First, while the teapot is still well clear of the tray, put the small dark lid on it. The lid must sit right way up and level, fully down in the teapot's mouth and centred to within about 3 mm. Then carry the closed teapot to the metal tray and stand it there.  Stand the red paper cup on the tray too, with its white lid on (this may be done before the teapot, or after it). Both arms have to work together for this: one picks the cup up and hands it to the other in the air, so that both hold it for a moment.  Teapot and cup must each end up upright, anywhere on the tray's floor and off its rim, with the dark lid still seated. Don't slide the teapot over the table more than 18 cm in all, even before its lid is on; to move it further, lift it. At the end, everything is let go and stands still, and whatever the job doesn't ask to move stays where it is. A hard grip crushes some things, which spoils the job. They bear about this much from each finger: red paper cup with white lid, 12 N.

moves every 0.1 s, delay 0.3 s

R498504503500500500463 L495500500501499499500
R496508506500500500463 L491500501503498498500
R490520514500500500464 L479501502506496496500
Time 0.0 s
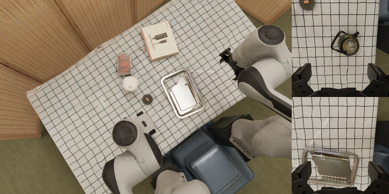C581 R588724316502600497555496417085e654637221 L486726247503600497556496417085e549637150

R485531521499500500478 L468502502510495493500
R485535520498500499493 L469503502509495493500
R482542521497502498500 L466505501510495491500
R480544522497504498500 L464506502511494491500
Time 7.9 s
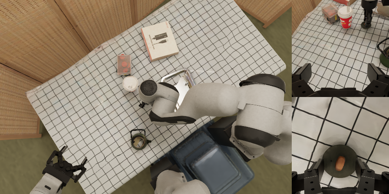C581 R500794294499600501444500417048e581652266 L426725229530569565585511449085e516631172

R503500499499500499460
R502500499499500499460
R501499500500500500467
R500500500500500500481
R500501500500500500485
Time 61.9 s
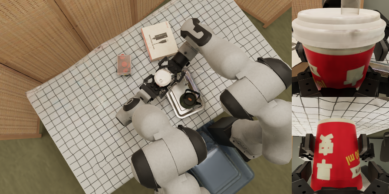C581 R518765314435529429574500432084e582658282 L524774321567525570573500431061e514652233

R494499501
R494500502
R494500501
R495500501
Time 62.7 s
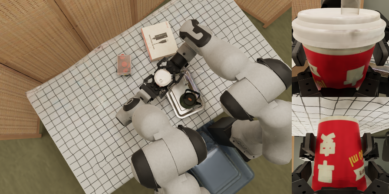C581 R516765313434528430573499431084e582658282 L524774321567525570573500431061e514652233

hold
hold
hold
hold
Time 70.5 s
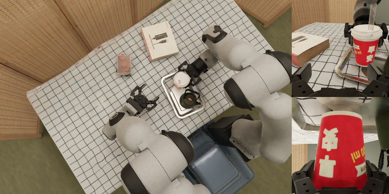C581 R542779315423528442560499420070e586660290 L508774304567524571573500431085e506650228

R499498500 L501502501
R499497499 L501501501
R500497499 L501501501
R500497499 L500501501
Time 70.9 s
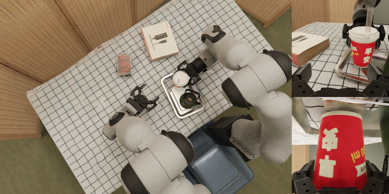C581 R542780317423528442560500420070e585661291 L508774304567524571573500431085e506650228

R500497499
R500497499
R500497499
R501498500
R501498500
R501498500
R501498500
R501498500
R501498500
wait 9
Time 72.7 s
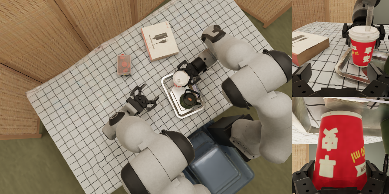C581 R542780317423528442560500420070e585661291 L508774304567524571573500431085e506650228

R500501498
R500504498
R500506498
R500507498
R500507498
R500507498
R500507498
R500507498
R500507499500500500515
R500507500500500500515
R501507501500501500514
R501506502
R501505503
R500504502
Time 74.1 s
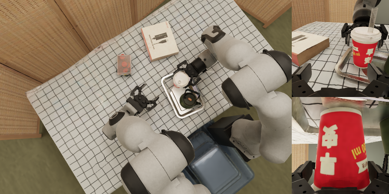C581 R542780316423527442560499420085e585661291 L508774304567524571573500431085e506650228

R499502502
hold
hold
hold
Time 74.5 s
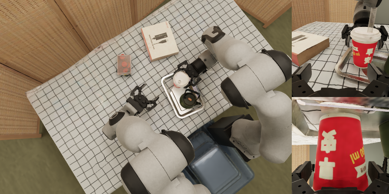C581 R542782316423527443559499419085e585662291 L508774304567524571573500431085e506650228

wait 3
R503499503
R507499506
R518497513
R528496520
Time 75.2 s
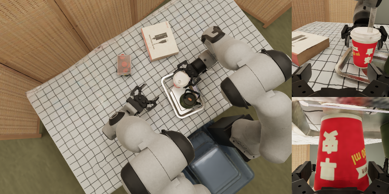C581 R542782316423527443559500419085e585662292 L508774304567524571573500431085e506650228

R537492524
R541490523499497499500
R539489520499496499500
R528492511499495499500
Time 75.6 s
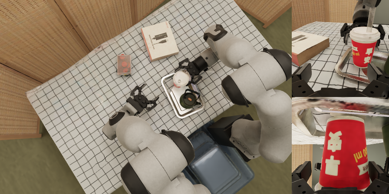C581 R546781322421528446557501418085e587662294 L508774304567524570573500431085e506650228

R522492506499495499500e509499508
R519493502499494498500e508499506
R518493501498494498500
R518491501498495499500
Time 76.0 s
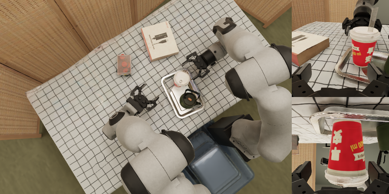C581 R554778329420528447556501417085e590662297 L508774304567524570573500431085e506650228

R517491501498495499500
R516491501498496499500
R517490501498496499500
R517489501498496498500
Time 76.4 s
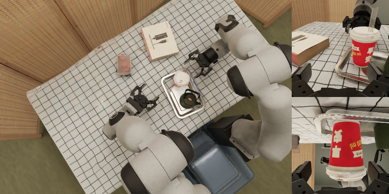C581 R557777331421528446557501418085e592662299 L508774304567524570573500431085e506650228

R515490499498496498500
R513492497498496498500
R510493495498496498500
R509494494498495498500
